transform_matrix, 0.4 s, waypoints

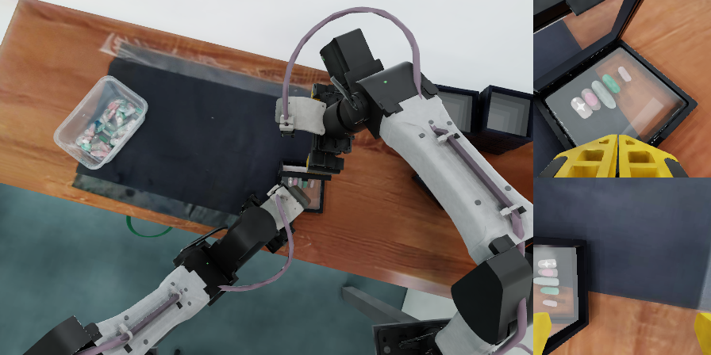R 399 -123 86, 7 32 -95, 99 -17 2, 94. L 286 -67 22, 48 -63 -61, -79 -61 0, 0. Camera 211 -18 737, 18 -2 -98, -9 -100 0
right matrix: 0.154 0.986 0.070 0.399 0.933 -0.168 0.318 -0.123 0.326 0.017 -0.945 0.086; gripper: 0.094
left matrix: 0.367 -0.794 0.485 0.286 -0.485 -0.608 -0.629 -0.067 0.794 -0.005 -0.608 0.022; gripper: 0.000

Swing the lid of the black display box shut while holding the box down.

right matrix: 0.171 0.983 0.071 0.392 0.923 -0.185 0.337 -0.120 0.344 0.008 -0.939 0.099
left matrix: 0.407 -0.791 0.457 0.272 -0.525 -0.612 -0.592 -0.049 0.747 0.001 -0.664 0.049
